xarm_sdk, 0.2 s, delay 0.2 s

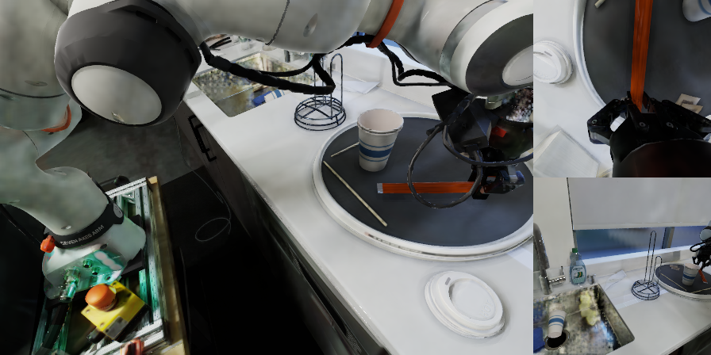R 713 -312 59, 3 0 -100, 59 81 1, 25. Camera 271 -492 464, 19 71 -68, 91 -39 -16
arm.set_servo_cartesian([713.5, -311.9, 59.1, 179.2, 1.3, 143.9])
arm.set_gripper_position(256)

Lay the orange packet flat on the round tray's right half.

arm.set_servo_cartesian([716.3, -313.4, 43.1, 180.1, 0.5, 143.7])
arm.set_gripper_position(0)
